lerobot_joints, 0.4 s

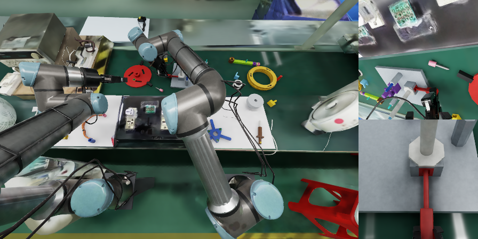R joints 117 -28 38 -86 -112 -56, 695 89 27, -4 -43 -90, -100 8 0, 15. L joints 92 -89 130 -164 -132 6, 497 274 225, 43 -66 -62, 44 75 -49, 30. Camera 76 1 753, 38 0 -93, 1 -100 0
{"right_j1.pos": 117.3, "right_j2.pos": -27.6, "right_j3.pos": 37.8, "right_j4.pos": -86.1, "right_j5.pos": -111.5, "right_j6.pos": -55.5, "right_grip.pos": 17, "left_j1.pos": 91.6, "left_j2.pos": -89.1, "left_j3.pos": 129.8, "left_j4.pos": -164.3, "left_j5.pos": -132.1, "left_j6.pos": 6.5, "left_grip.pos": 35}

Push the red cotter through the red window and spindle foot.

{"right_j1.pos": 116.4, "right_j2.pos": -29.8, "right_j3.pos": 42.2, "right_j4.pos": -88.7, "right_j5.pos": -111.7, "right_j6.pos": -56.5, "right_grip.pos": 0, "left_j1.pos": 91.6, "left_j2.pos": -89.1, "left_j3.pos": 129.8, "left_j4.pos": -164.3, "left_j5.pos": -132.1, "left_j6.pos": 6.5, "left_grip.pos": 36}
